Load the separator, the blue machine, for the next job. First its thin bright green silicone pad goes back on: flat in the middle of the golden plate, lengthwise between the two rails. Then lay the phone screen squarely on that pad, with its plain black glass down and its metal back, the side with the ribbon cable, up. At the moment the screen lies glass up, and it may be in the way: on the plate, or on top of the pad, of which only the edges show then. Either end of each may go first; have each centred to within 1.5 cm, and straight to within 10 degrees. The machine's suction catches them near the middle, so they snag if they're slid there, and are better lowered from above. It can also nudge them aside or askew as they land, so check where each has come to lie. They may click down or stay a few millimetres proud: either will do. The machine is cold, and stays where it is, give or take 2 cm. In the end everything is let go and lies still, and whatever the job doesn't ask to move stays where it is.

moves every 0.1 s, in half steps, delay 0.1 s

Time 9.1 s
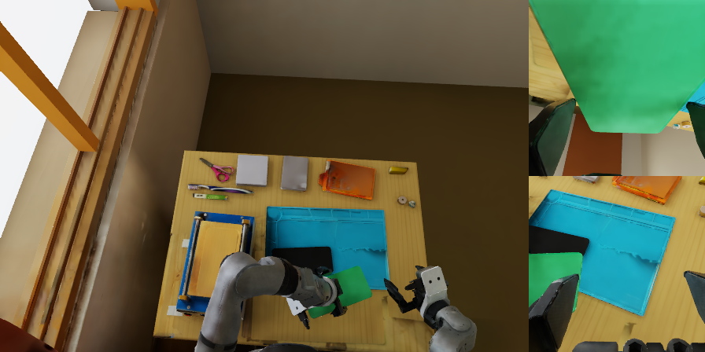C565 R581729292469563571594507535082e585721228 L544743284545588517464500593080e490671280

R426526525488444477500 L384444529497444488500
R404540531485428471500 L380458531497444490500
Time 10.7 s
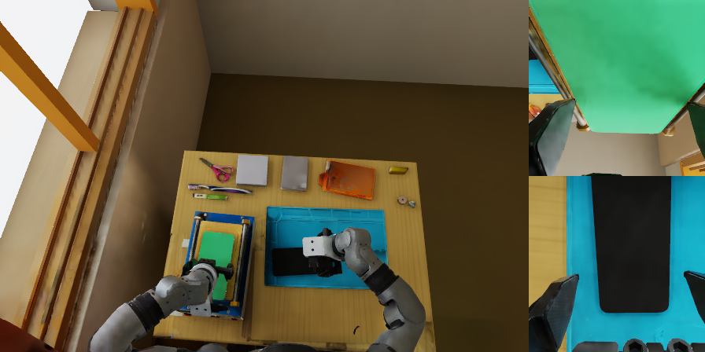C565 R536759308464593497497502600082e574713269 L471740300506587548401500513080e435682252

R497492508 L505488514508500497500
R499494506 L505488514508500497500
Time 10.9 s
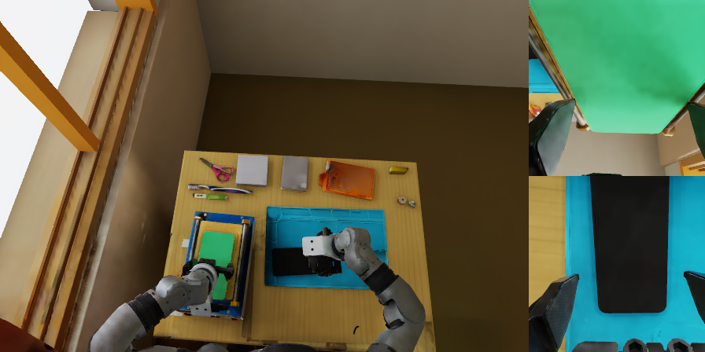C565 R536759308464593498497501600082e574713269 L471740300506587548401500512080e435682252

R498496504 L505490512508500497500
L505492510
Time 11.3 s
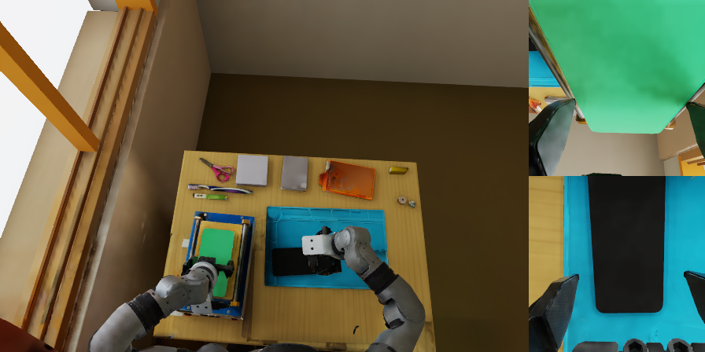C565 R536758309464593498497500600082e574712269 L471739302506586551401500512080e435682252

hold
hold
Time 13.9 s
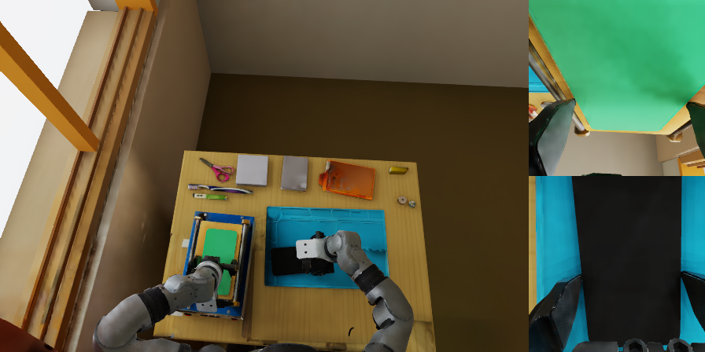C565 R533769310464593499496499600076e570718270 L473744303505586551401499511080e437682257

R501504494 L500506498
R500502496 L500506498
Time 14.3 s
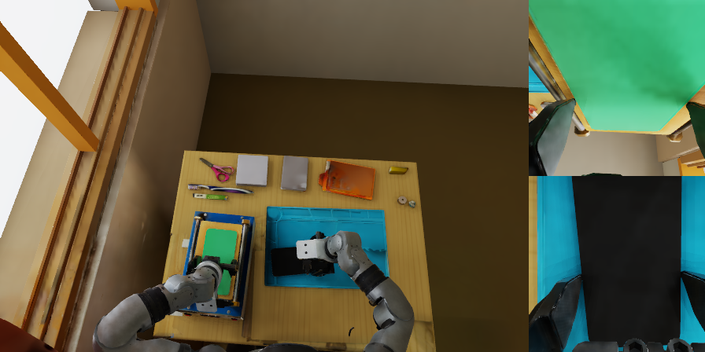C565 R533769310464593499495499600076e570718269 L473744303505586551401499511080e437682257

L500506498
L500506498
L500506498
L500506498
R500478498 L500506498498498498514
R500454498 L500506498
R486424495484510520490 L499492494
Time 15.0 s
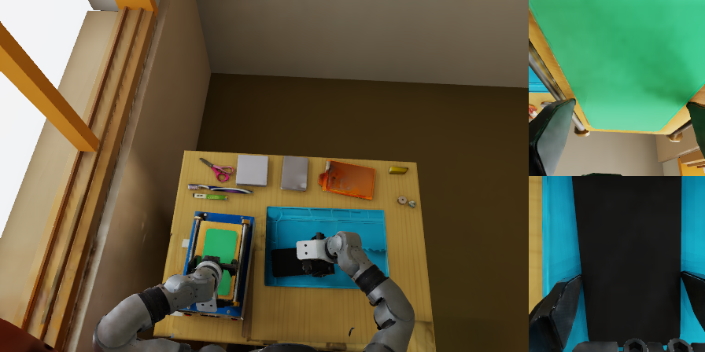C565 R534769308464593497496501600076e571717269 L473744304505586551401499510080e437682257

R468402497474520541490 L499476490
R455394494457530562490 L519452490499506488500
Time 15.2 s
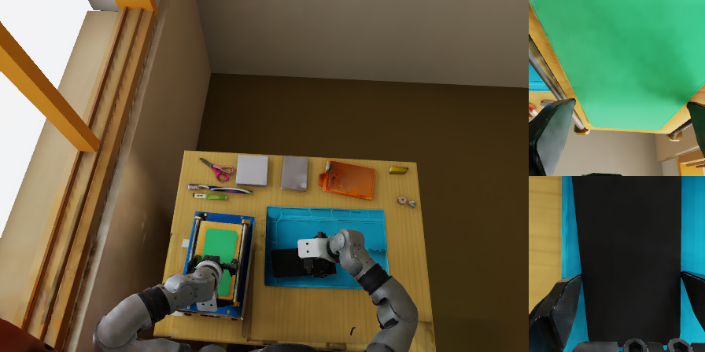C565 R532763307459591493498507600076e572715270 L473743304505586551400500510081e437682257

R453394490446534573490 L539436492500510480500
R451392492439536582490 L564426494501514470500
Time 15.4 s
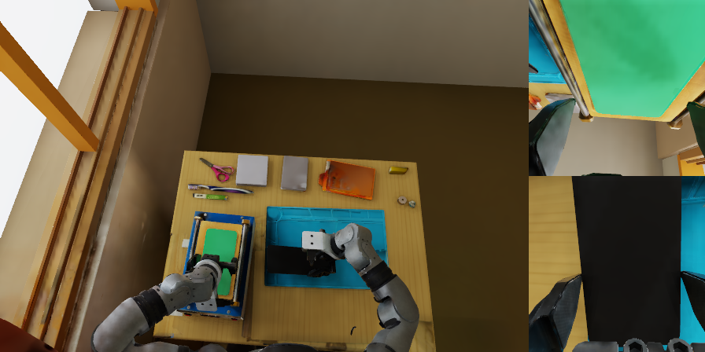C565 R529755305443580485505522597076e572715270 L475738303509585552401503511081e436681255

R451392490435534586490 L580424497501516462500
R461394493433532586490e498506498 L586420500500518456500
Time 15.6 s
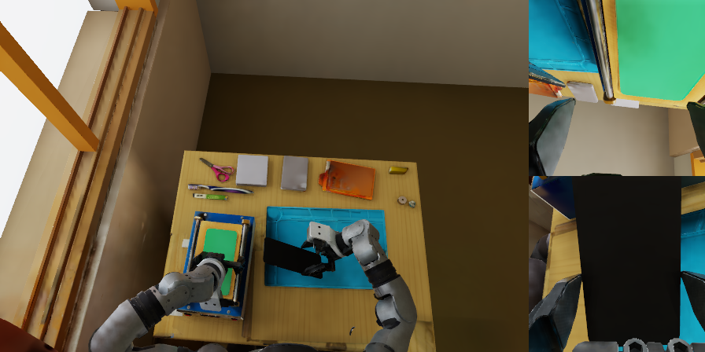C565 R525747304423560478508543590076e571715270 L481731303519583552402512517081e436681254

R467394495434530588490e499510494 L591418502502520454500
R476396498436526592490 L590416500502518454500
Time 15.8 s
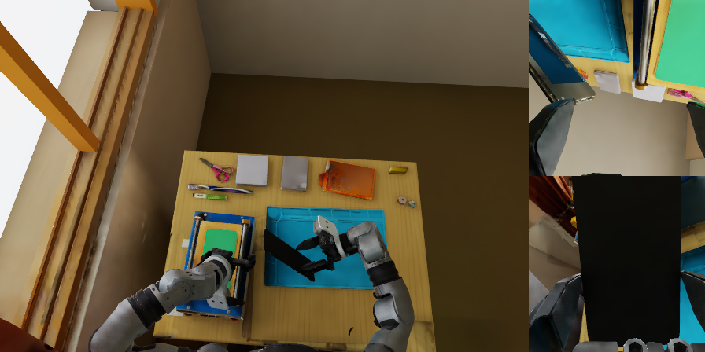C565 R521740302409534477503562578076e571717269 L489724303533579551406525523081e437679254

R480400502438524594490 L588414498504518453500
R491402507442524596490 L580416499504516453500
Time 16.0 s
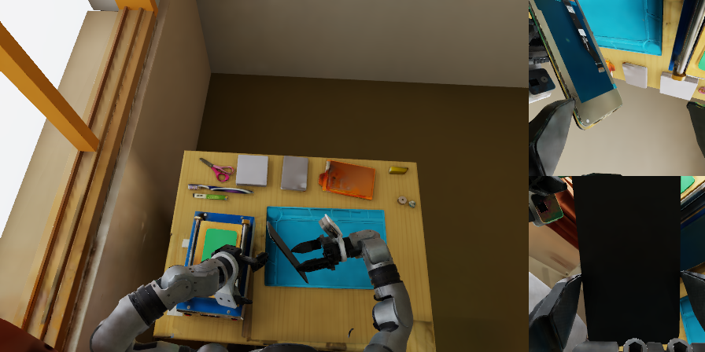C565 R519733301402504481490577564076e570720268 L497717303547574549412537529081e438678256

R501406510445524597490 L574420501502514456500
R513412513452522595490 L565434504503512464500
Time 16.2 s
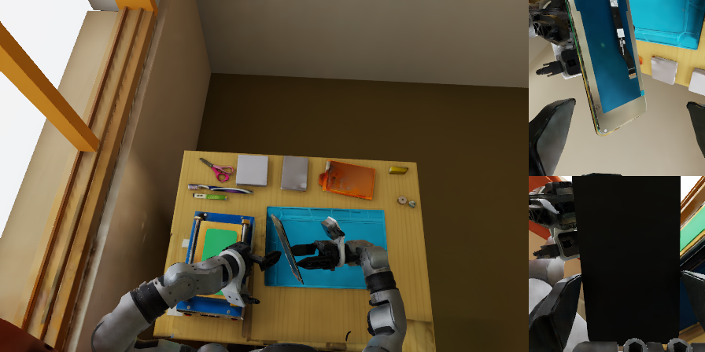C565 R517726301404473491472582549076e568725265 L504711302559566547419547534081e439676257

R519416512458522594490 L557444507501510470500
R521434510471518575490 L543472512502504480500e512500527
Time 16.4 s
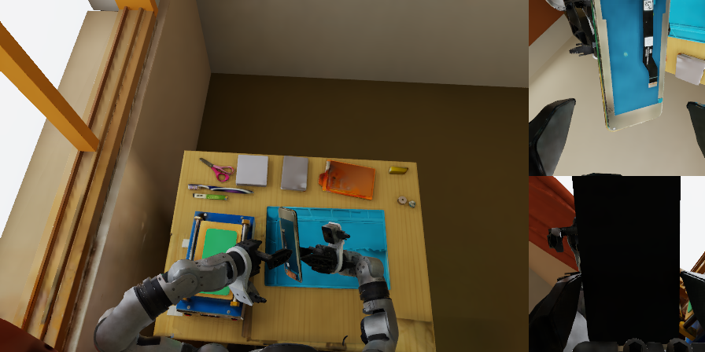C565 R517720302416446505452579538076e565730260 L510706302567560544426555538081e440675259

R521448506479514560490 L534494519501500488500e513504531
R514466505493508533490 L520496516503498492500
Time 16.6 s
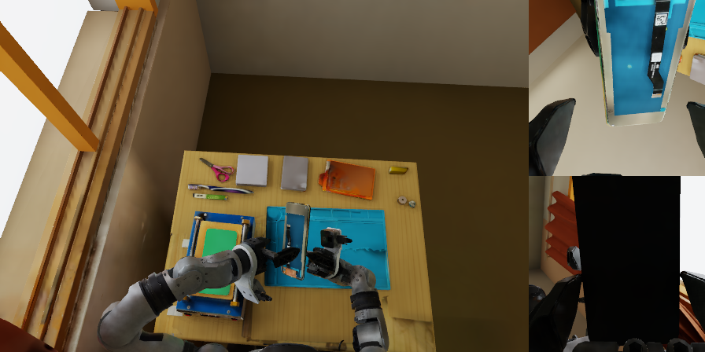C565 R519716302431430516437570534076e561734257 L514705303570557542429559538081e442674261

R506480501499504516490 L509488511506498495500
R500488500 L499488508
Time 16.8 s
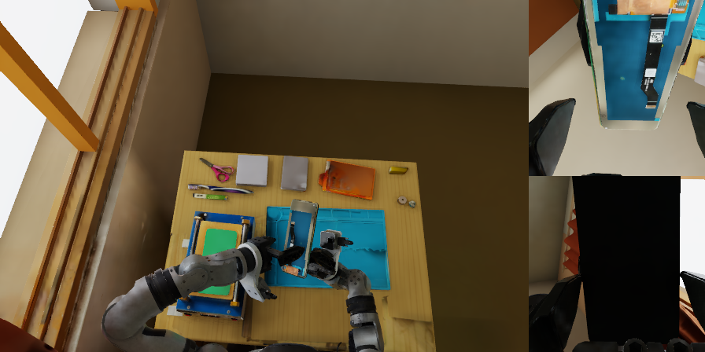C565 R520714303438424520431565534076e559736255 L516705303571556542430560539081e442675263

R498490498 L499492506
R498492498 L498494504
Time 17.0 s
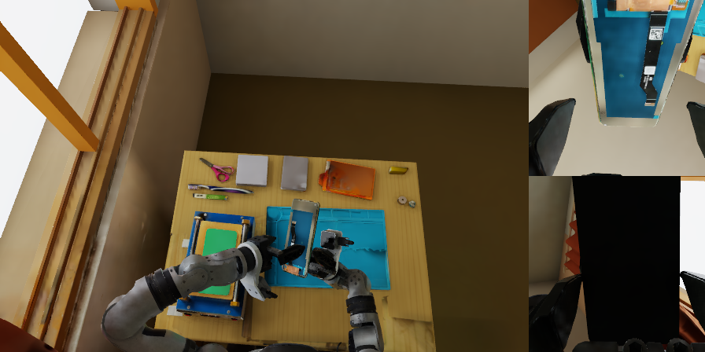C565 R520713303439424520431564534076e559736255 L516705304571555543430560539081e442675263

R498492498 L496494504
R496494498 L498494504
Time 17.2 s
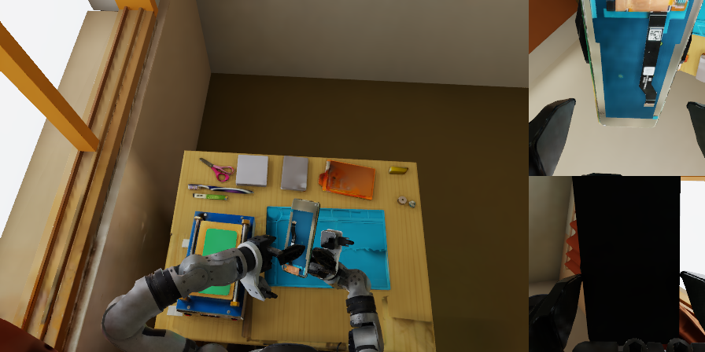C565 R520713303439423520431564534076e559736255 L516705304572555543430560539081e442675263

R496496498 L498496504
L498498502
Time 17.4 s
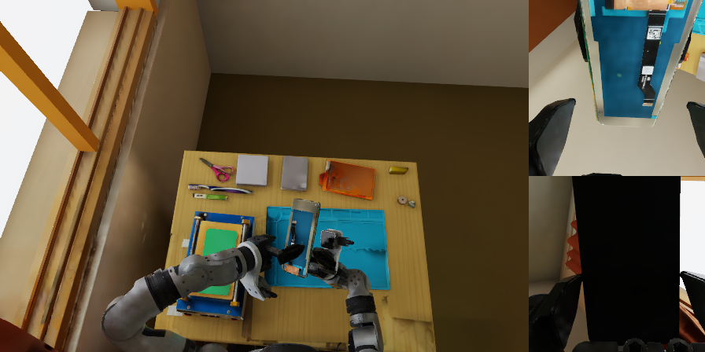C565 R520713303439423519431563535076e559736255 L516704304571555544430560539081e442675263

hold
hold
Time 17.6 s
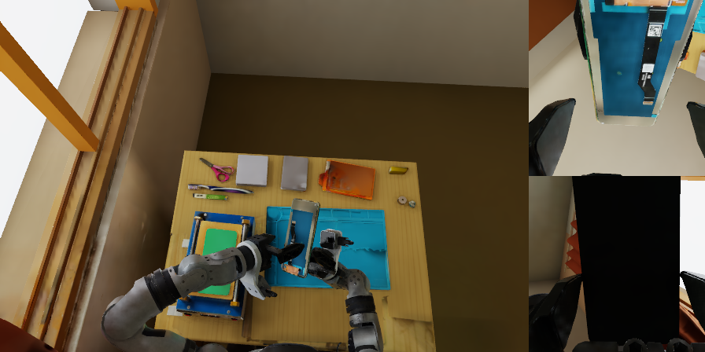C565 R520712303439423519431563535076e559736255 L516704304571555544430560539081e443675263

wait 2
L513508509506492518500
L526516520511482533500
L530518519510484525500
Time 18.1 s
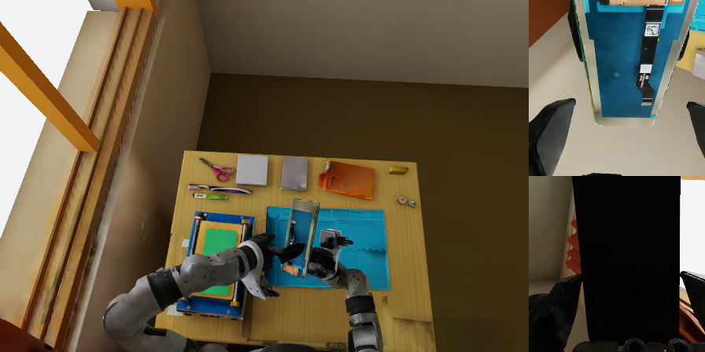C565 R520712302439423519431563535076e559736255 L517705305567558547426554539081e444674265

L522518516505488510500
L507514513500494500500
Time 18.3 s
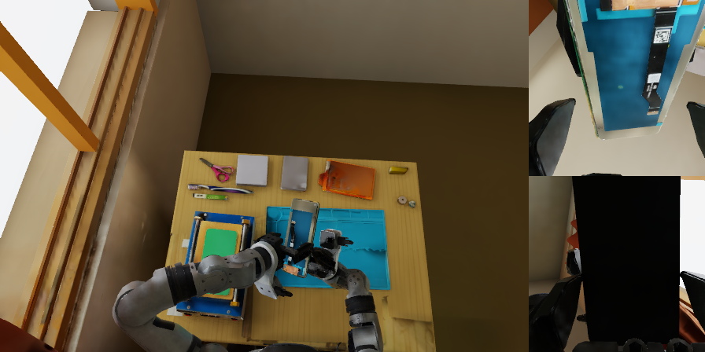C565 R520712302439423519431563535076e559736255 L520707306560562551420547537081e449671269

L499512510
L495510509499502492500
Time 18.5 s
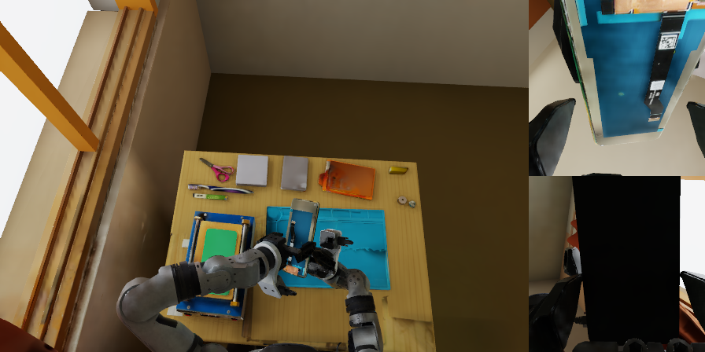C565 R520712302439423519431563535076e559736255 L521708307560562551420547536081e450671270

L497510508499504486500
L501510506499506484500
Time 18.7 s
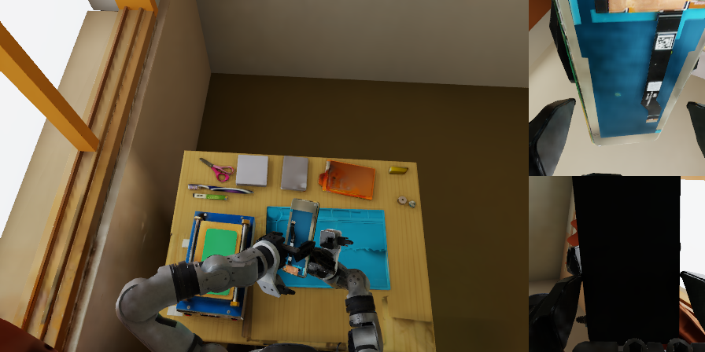C565 R520712302439423519431563535076e559736255 L521709307562560550422550536081e449672270

L502508504498508482500
L502506504499506484500
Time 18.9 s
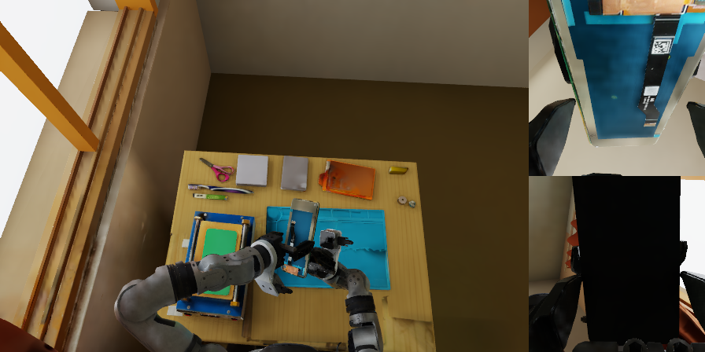C565 R520712302439423519431563535076e559736255 L521709307566557548425555538081e448674270

L500504504499504488500
L500502502499502494496
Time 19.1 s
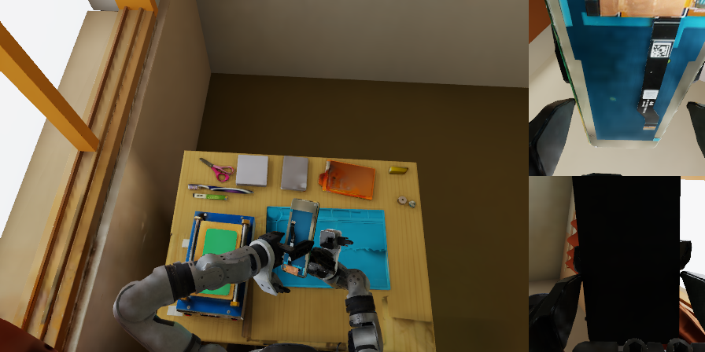C565 R520712302439423519431563535076e559736255 L521710307570554546429559539081e447675270

L500500504
L500502502500500500486
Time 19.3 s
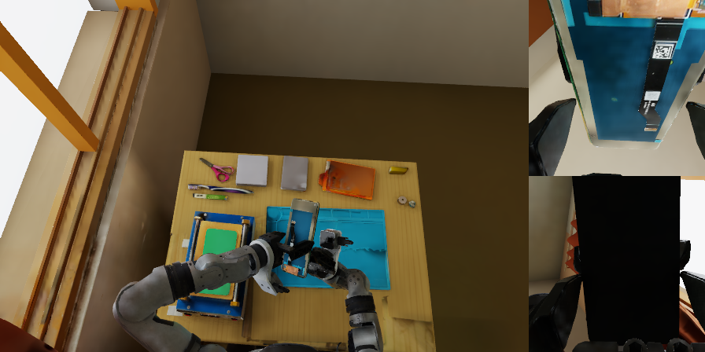C565 R520712302439423519431563535076e559736255 L522710307571553546430560539079e447675270

L500502502500500500488
L498502502500500500491
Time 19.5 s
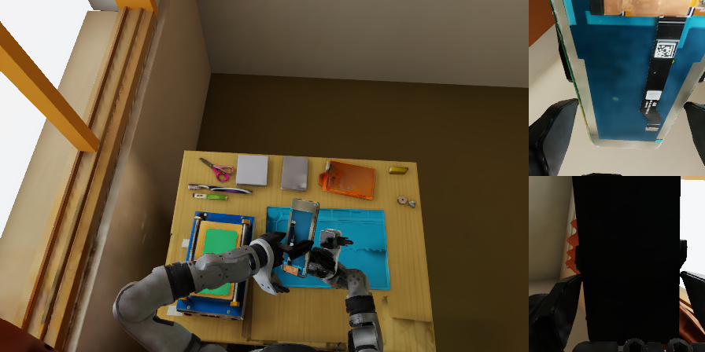C565 R519712302439423519431563535076e559736255 L522710308571553546430560539076e447675270

L500502502500500500491
L500502502500500502491
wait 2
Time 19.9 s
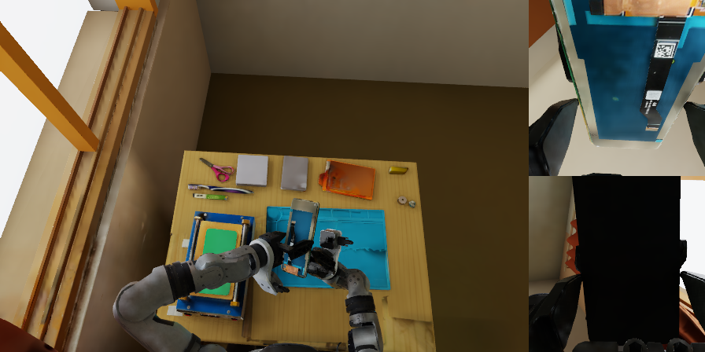C565 R520712303439423519431563535076e559736255 L522710308571553546430560539076e447675270

hold
R500500500500498500514
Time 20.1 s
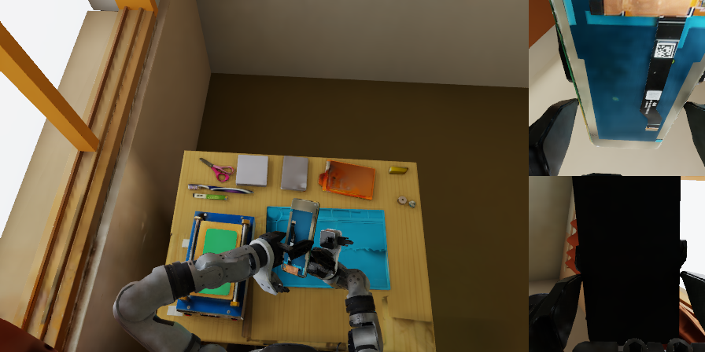C565 R520712303439423519431563535076e559736255 L522710308571553546430560539076e447675270

R500500500500500500506
hold
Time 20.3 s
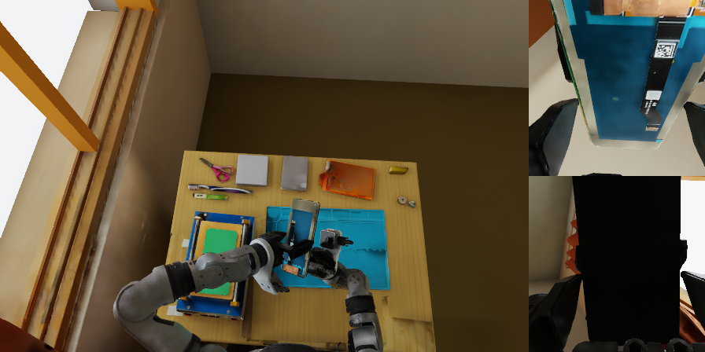C565 R519712303439423519431563535078e559736255 L522710308571553546430560539076e447675270

hold
hold
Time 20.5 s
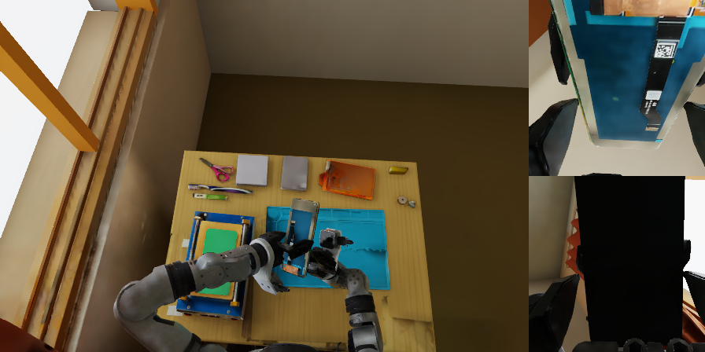C565 R519712303439423519431563535081e559736255 L522710308571554546430559539076e447675270

hold
R512516499498500498500
R522530496500502496500
R532556503497512472500 L474510496495496510490
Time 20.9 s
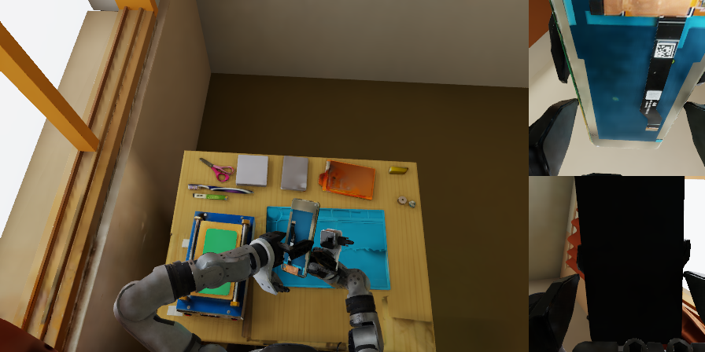C565 R521713302439423518430563535081e560735255 L522710308571554546430559539076e447675270

R533576513496524450500 L449522495490494519490
R544588522496534432500 L413544488483490536490
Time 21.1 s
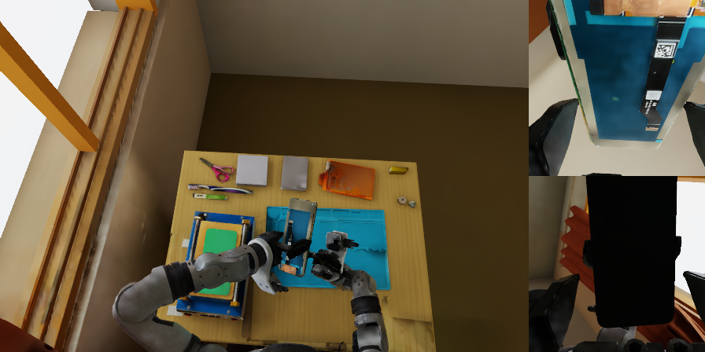C565 R524718302434428521438569537081e563735254 L519711308568556547427557538076e446675269

R551592528497538424500 L390560482476488548490
R563588530497540420500 L375570477473486555490
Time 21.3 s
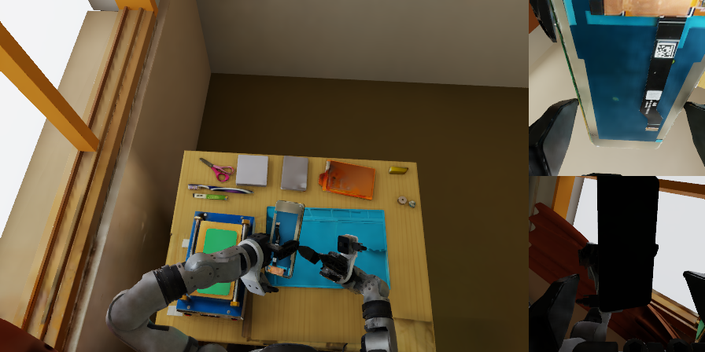C565 R528726304423444530457581541081e567734252 L511714308559565547419550532076e443675265

R569584530497540422500 L371576473473486555490
R564566524498532436500 L373578475475488552490
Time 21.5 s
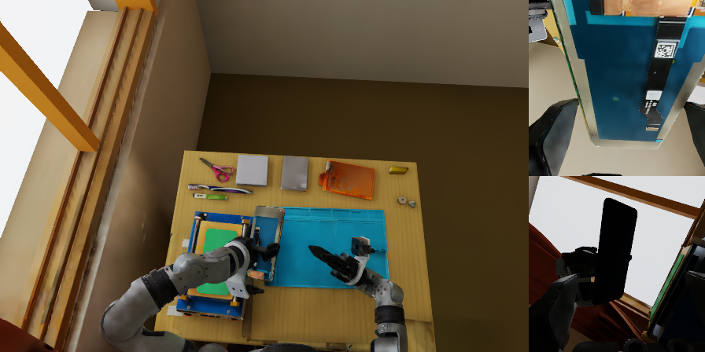C565 R534734306415464540483589543081e572732249 L499720306545577545411538524076e441676262

R556550521500526450500 L377578475477490552490
R535528513501516472500 L394572479480492546490
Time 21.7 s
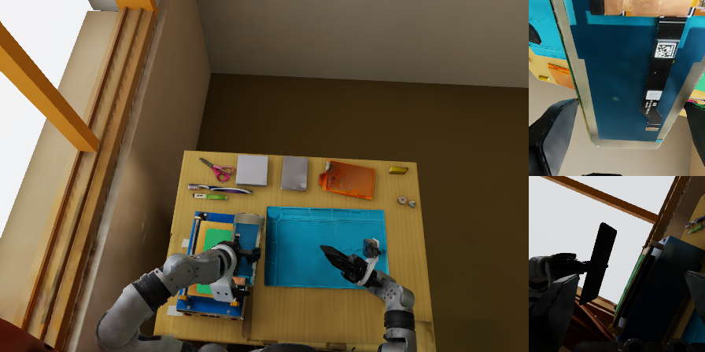C565 R539739308414481547503590543081e574731246 L488726305530586541405525518076e439677260

R521512506501508486500 L406566480481492540490
R512504503499504494500 L438558485488494527490
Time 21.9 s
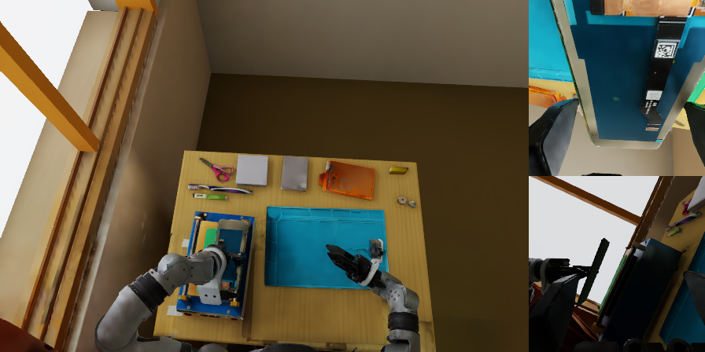C565 R541741309415487550511589543081e575730246 L479732303517591537402513514076e439678259

R510504503 L465554489491496517490
R508502503 L487534493497500506490
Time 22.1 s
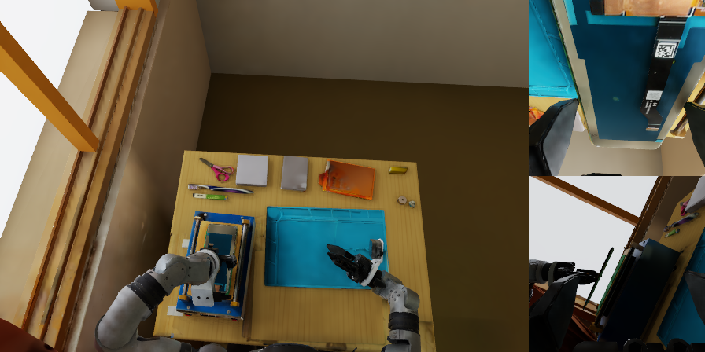C565 R541742309415487550512589543081e575730246 L473737302509594534401505512076e438679259

R508502503 L500516496e496512504
R508502501 L504504496
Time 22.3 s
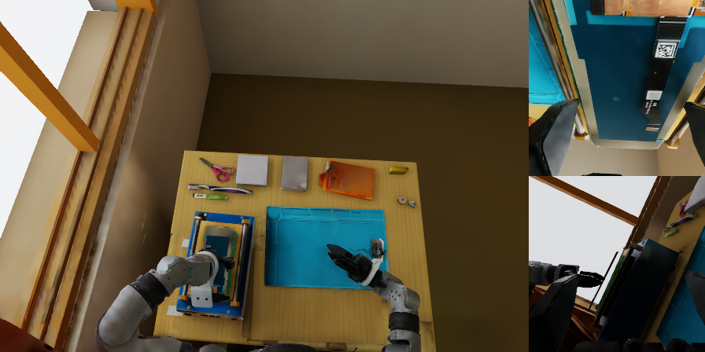C565 R542742309415488551513589543081e576730246 L472740302507594533401503511076e438680259

R504502500 L506498497
L506492501
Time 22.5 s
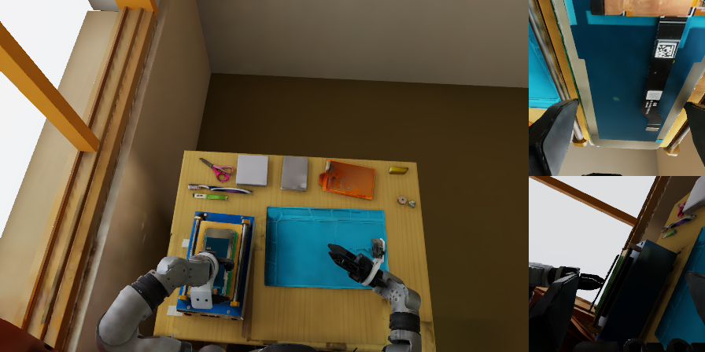C565 R542742309415488551514589543081e576730246 L472741301507594532401503511076e438681259

L504498498
L504502496
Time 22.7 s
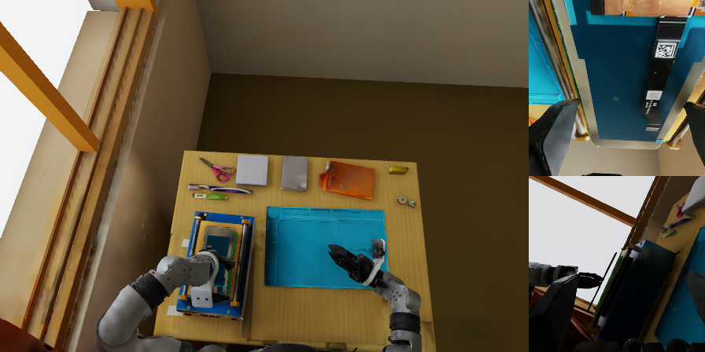C565 R542742309415489552514589543081e576730245 L472740302507594533401503512076e438681259

L502502496
hold
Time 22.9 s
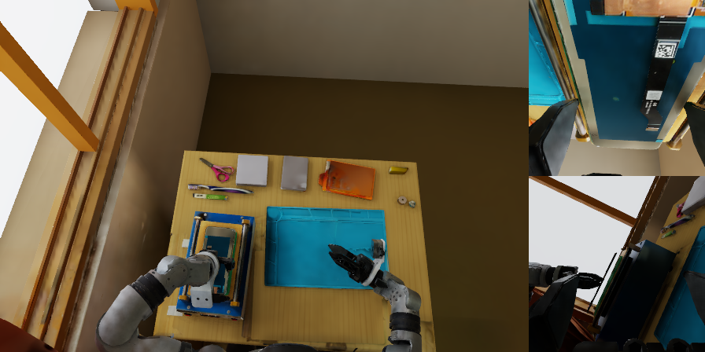C565 R542742309415489552514589543081e576730245 L472740302507594533401503512076e438681259

hold
hold
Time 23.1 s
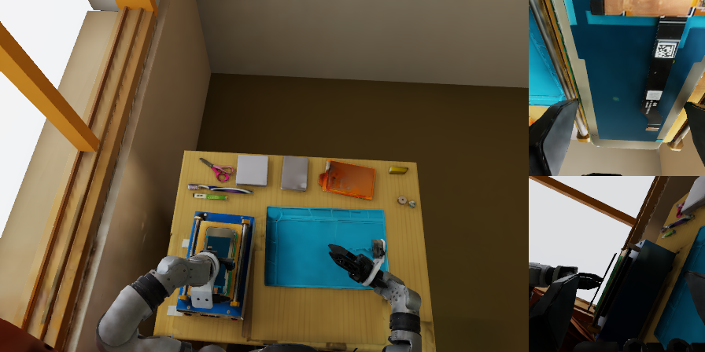C565 R542742309415489552514589543081e576730245 L472740302507594533401503513076e438681259

hold
L502508496500498502490
L501516490500498504490
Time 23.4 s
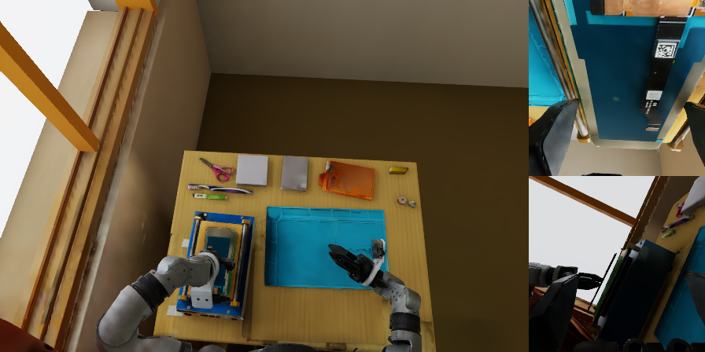C565 R542742309415489552514589543081e576730245 L472741301507594533401503512076e438681259

L499518490
L495514490
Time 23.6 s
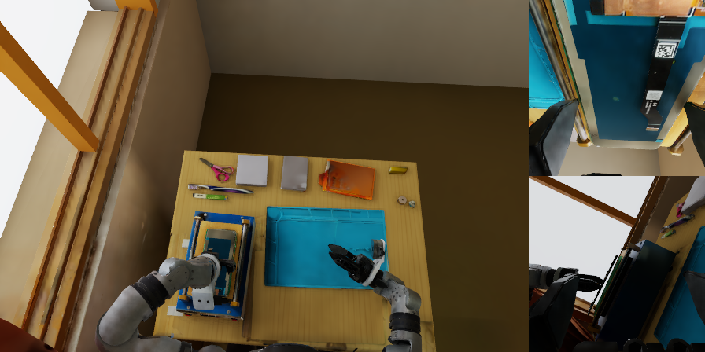C565 R542742309415489552514589543081e576730245 L473742300507594533401503512076e438681259

L493512493
L495512492
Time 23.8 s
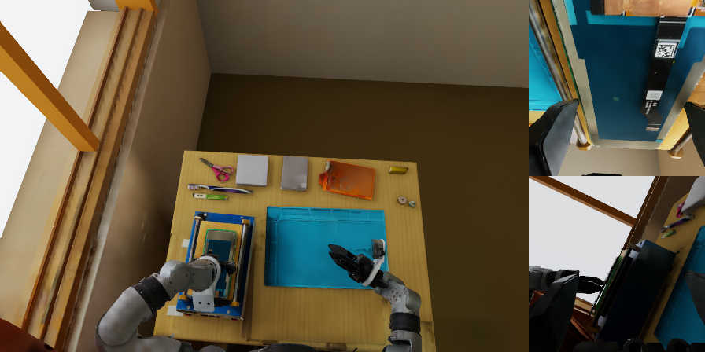C565 R542742309415489552514589543081e576730245 L473742300506594534401502511076e438682259

L498510496
L498512496
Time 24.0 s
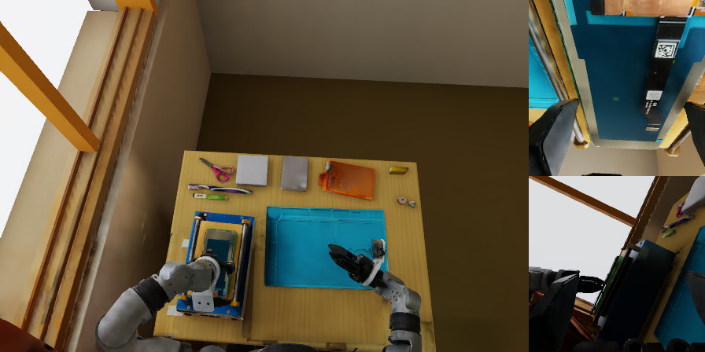C565 R542742309415489552514589543081e576730245 L472743300506593535401502511076e437682259

L498512498
L498512498
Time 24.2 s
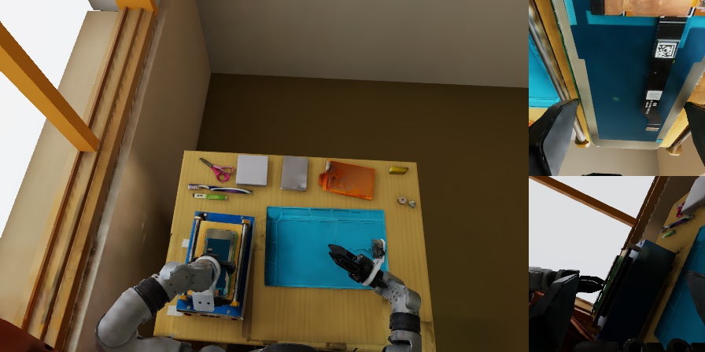C565 R542742309415489552514589543081e576730245 L473743301506593536401502511076e437682259

L496512498
L496512498
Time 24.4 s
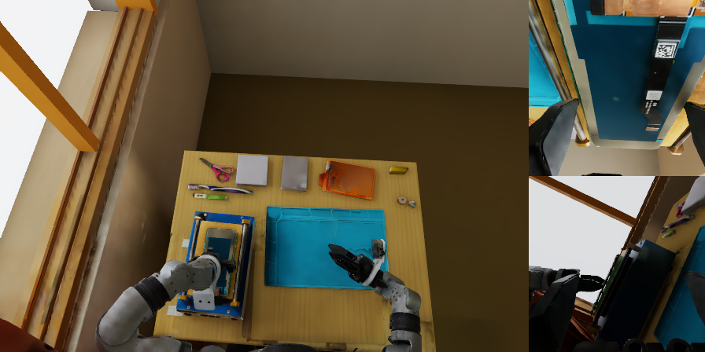C565 R542742309415489552514589543081e576730245 L473742302506593536401502511076e438682259

L496512496
L495512494
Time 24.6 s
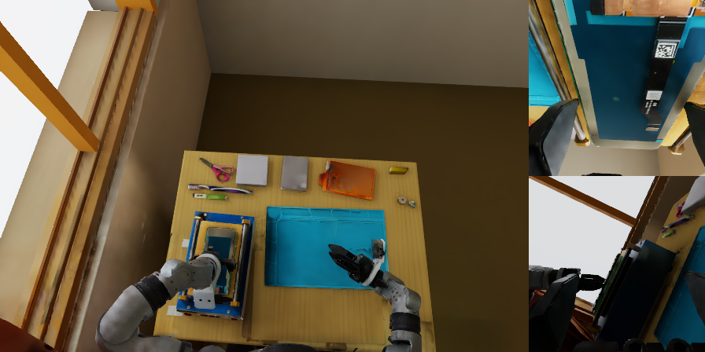C565 R542742309415489552514589543081e576730245 L473743302506593536401502511076e438682260

L498512496
L498510496
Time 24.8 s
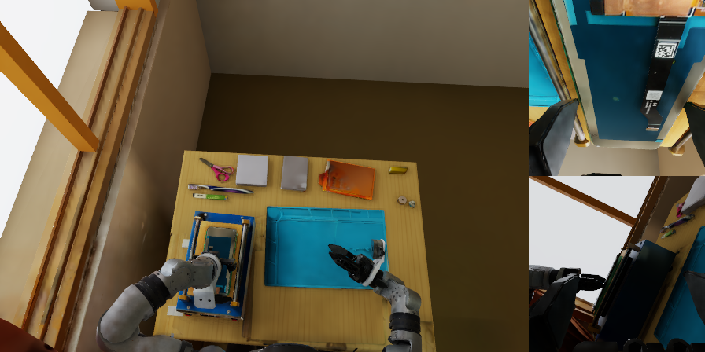C565 R542742309415489552514589543081e576730245 L473743302506593535401502511076e438682260

L498510496
L496508496
